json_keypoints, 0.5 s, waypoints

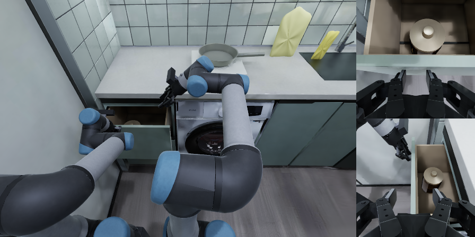R 539 51 909, 0 70 -72, 100 -1 0, 60. L 504 341 706, 44 0 -90, 1 -100 0, 35. Camera -126 -66 1496, 68 4 -73, 4 -100 -2
{"right": {"points": [538.1, -32.8, 995.5, 498.7, 51.1, 909.5, 578.7, 50.5, 909.3]}, "left": {"points": [451.7, 341.1, 814.2, 504.6, 313.9, 706.5, 504.3, 369.0, 706.5]}}

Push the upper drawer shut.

{"right": {"points": [536.5, -38.9, 1000.1, 498.6, 46.3, 914.6, 578.4, 44.2, 914.4]}, "left": {"points": [482.4, 339.9, 808.0, 544.9, 312.6, 705.5, 544.8, 367.7, 705.5]}}
